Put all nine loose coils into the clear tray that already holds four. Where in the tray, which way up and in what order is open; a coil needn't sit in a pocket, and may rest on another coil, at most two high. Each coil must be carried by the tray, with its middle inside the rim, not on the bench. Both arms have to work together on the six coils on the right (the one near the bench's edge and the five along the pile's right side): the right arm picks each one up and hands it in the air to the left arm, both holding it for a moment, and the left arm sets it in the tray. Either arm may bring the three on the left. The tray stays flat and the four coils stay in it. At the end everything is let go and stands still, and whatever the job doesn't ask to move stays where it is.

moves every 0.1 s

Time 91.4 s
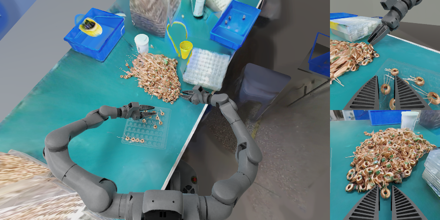C565 R531782416435560546558500581027e598729290 L484777385584548527531499405037e390675301

R499504500 L499500499
R499504501 L499500499
R498504501 L499499500
R498504501 L499498500
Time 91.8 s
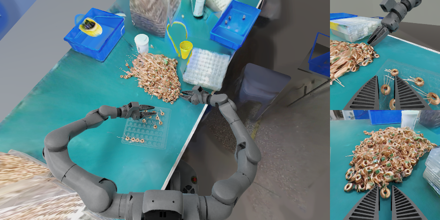C565 R531784416435561546558500581027e598729291 L484776384584548527531499405037e390674301

R499503500
hold
hold
hold
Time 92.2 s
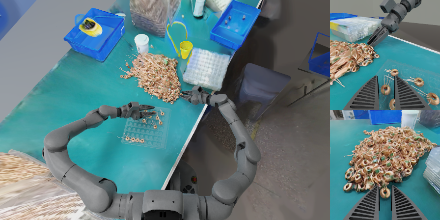C565 R531784416435561546558500581027e597729291 L484776384584548527531499405037e390674300

hold
hold
hold
R499500500500499500492 L500500500500500500513
R499500500500499500492 L500500500500500500513
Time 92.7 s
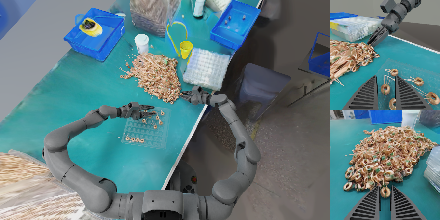C565 R530785416435561546558500581022e597729291 L484776384584548527531499405045e390674300

R500499500500500500485 L500500500500500500508
R500498501500500500487
R500498501500500500488
R501499500500500500492
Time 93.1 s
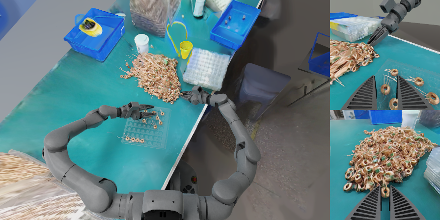C565 R530784416435561546558500582018e597729291 L484776384584548527531499405049e390674300

R500500499500500500492
R500500499500500500492
hold
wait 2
R500493498
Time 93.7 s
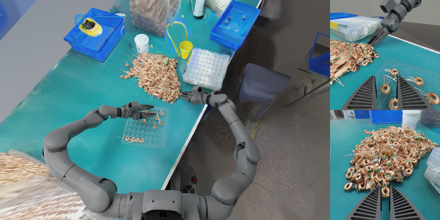C565 R530784416435561546558500582018e598729291 L484776384584548527531499405049e390674300

R500486497
R499475490496505504490 L501494500
R499466483493509508490 L502488499
R499474475491511510490 L509478499501499498500
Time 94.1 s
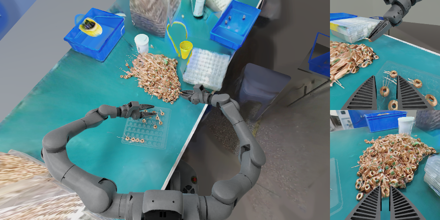C565 R528772411434557548564510576018e602728287 L485773384584548526531498405049e389672299

R500485473489512511490 L515471499502497496500
R499493472488513511490 L523472501503496494500
R498495472489513511490 L528475501503495493500
R496498471489512511490 L535479501503495493500
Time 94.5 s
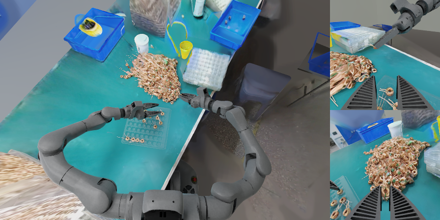C565 R527765403433552552572530562018e607730280 L493765383585542531535499406049e387671297

R496501472489511510490e502518477 L539482502503496492500
R496501472489511510490e501519476 L540491504503497493500
R490504468488511511490 L540499505502497495500
R489504469490509509490 L538504506
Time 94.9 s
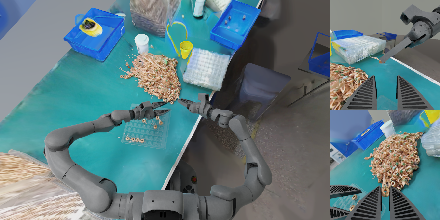C565 R523762390434549556574552543018e608736270 L509760385586533538540499409049e392673302

R490501473493508508490 L535506507
R491502481496505504490 L527507509
R492504488 L522506508
R496500496 L515504507
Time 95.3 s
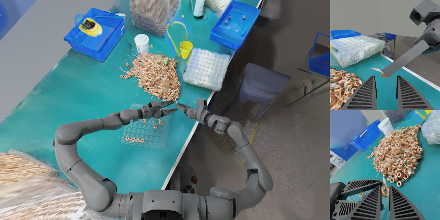C565 R519763383434549557574557536018e609738263 L519763387587533537540498408049e399675309

R500498500 L511502505
R501498502 L505500504
R501498502 L502499503
R501497502 L501498504
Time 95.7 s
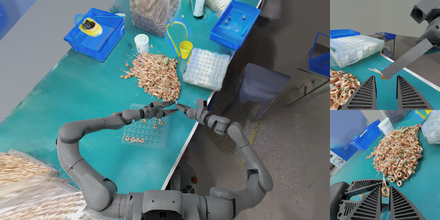C565 R519763383434549557574557536018e609738263 L521764387587533537540498408049e401676310

R501497502 L501497503
R501498502 L500496503
L500497503
L501497502
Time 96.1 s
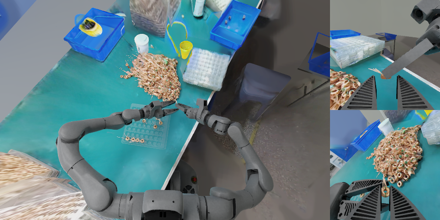C565 R519762383434549558574557536018e609738263 L521763388587533538540498408049e401676310

L500498502
hold
hold
L501499500500500500492
L501499500500500500492
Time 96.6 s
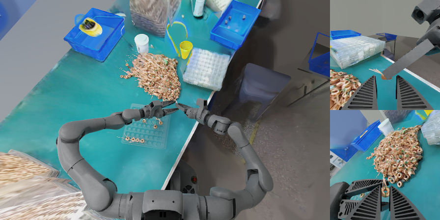C565 R519762384434549558574557536018e609738263 L521763388587532538541498409043e401676310

L501499500500500500484
L501499499500500500484
L501500499500500500484
L500500500500500500484
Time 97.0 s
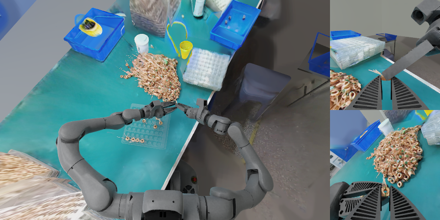C565 R519762384434549558574557536018e609738263 L522762388587532538541498409020e401676310

L500501500500500500486
L500501500500500500488
L500501500500500500492
L500500500500500500492
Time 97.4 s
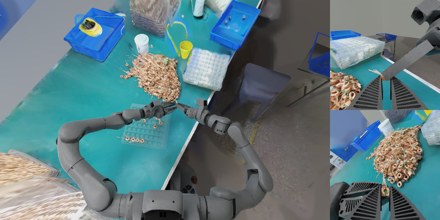C565 R519762384434549558574557536018e609738263 L522762388587532538541498409019e401676310

L500500500500500500492
hold
R500501500500500500518
R500501500500500500518
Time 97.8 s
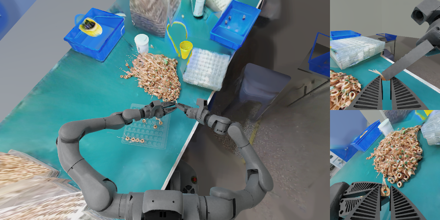C565 R519762384434549558574557536026e609738263 L522763388587532538541498409019e401676310

R500500500500500500515
hold
hold
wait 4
R504496502501500499500 L493501497
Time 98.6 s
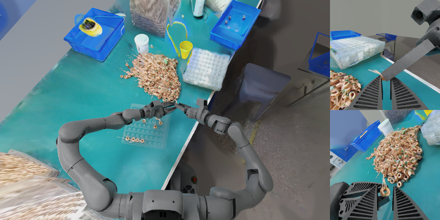C565 R519762384434549558574557536034e609738263 L522763388587532538541498409019e401676310

R508491504502499497500 L487501494
R516487508505498489500 L475502485499503502490
R521487511508497483500 L466501478499506503490
R524489512510497478500 L453503475499509506490
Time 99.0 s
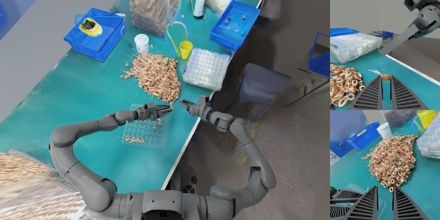C565 R527758388442554560581541541034e611733267 L511765381588536532535498406019e394674304

R525491512511496475500 L447505472498512507490
R524493513510496477500 L447507475498511508490
R524493513510496479500 L450510478499510508490
R523496511508497483500 L459513481499508506490
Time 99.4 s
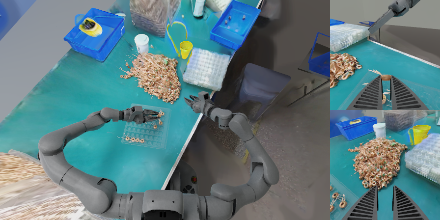C565 R538755394457562566587509548034e612727273 L491769371587546517520498402019e387671297

R520498509505497488500 L465516484499506504490
R515501507502499494500 L477517487500504502490
R511502505 L484519491
R506504501 L492516493
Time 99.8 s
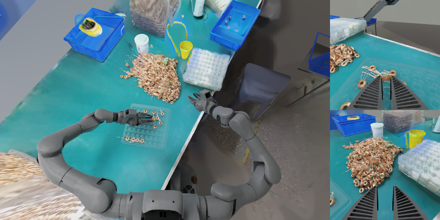C565 R543754396461562568587501549034e613725274 L483775367587548513516499401019e385673295

R503504499 L496513495
R501503499 L499507496
R501503499 L500503497
R500503499
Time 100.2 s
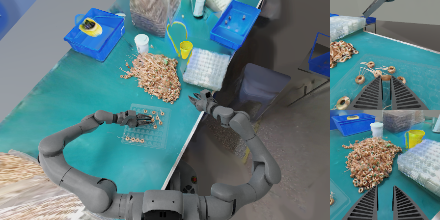C565 R544755397461563568587501549034e613724274 L482778366587548513516498401019e385675296

R500503498
R501502499
hold
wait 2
L500500500499500500520
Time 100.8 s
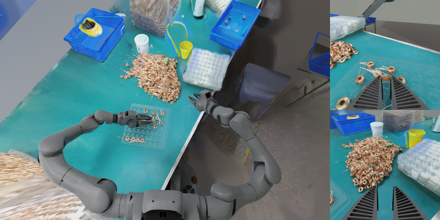C565 R544755396461563568587501549034e613724274 L482778366587548513515499401019e385675296

L500500500499500500520
L500500500500500500515
hold
hold
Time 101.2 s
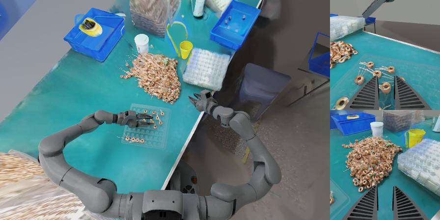C565 R544755396461563567587501549034e613724274 L482778366587548513515498401036e385675296

hold
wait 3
L499494501
L498486501
L490473506
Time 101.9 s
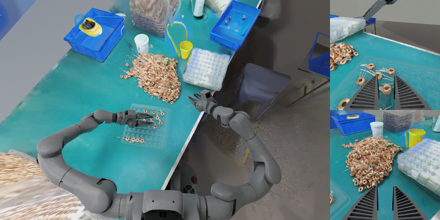C565 R544755396461563567587501549034e613724273 L482776366587548513515499401036e385674295

L482462511
L473460518
L467463521
L470471520
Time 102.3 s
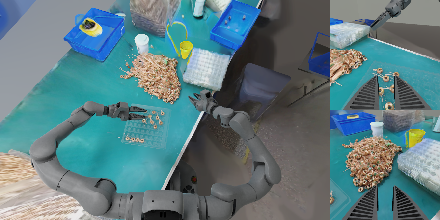C565 R544755396461563567587501549034e613724273 L473762371587548512515498401036e383669290

L475479516
L483487510
L489492507
L495495504e504495504
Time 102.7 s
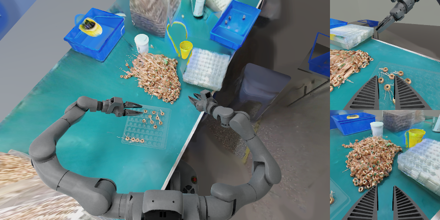C565 R544755396461563567587501549034e613724273 L465757376587548513516498401036e383667290

L499498501e504496503
L501496501
L501496501
L501498500
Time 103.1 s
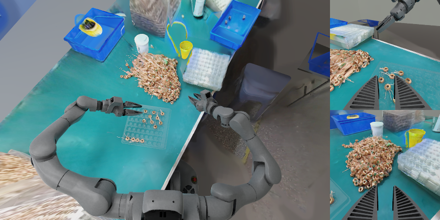C565 R544755396461563567587501549034e613724273 L465756377587548513515499401036e384666291

L501498500
hold
hold
hold
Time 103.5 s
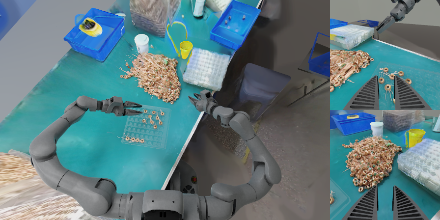C565 R544755396461563567587501549034e613724273 L465756377587548513515499401036e384666291

hold
hold
hold
hold
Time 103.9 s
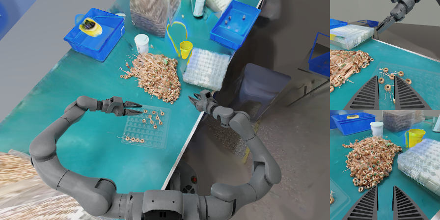C565 R544755396461563567587501549034e613724273 L465756377587548513515499401036e384666291

hold
hold
hold
hold
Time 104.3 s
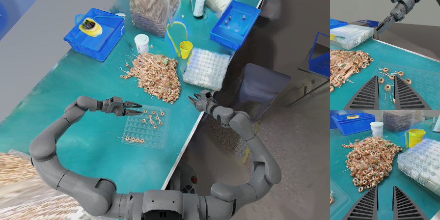C565 R544755396461563567587501549034e613724273 L465756377587548513515499401036e384666291

done
